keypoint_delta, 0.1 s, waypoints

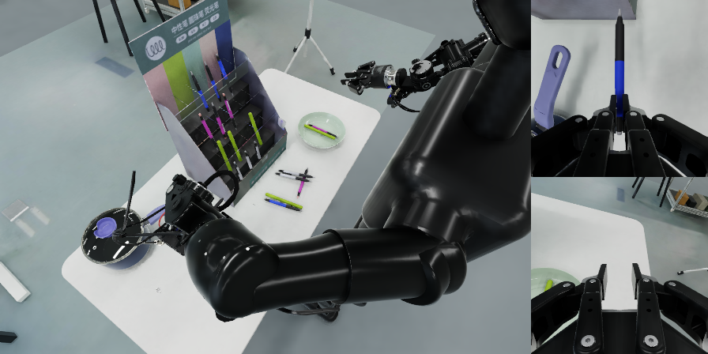R 299 653 862, -65 49 58, 52 -27 81, 30. L -170 710 325, -11 95 30, 82 25 -51, 8. Camera 860, 0 84 55, 100 0 0

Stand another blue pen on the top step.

R500500500500500499500500499 L506419560451493497475492498
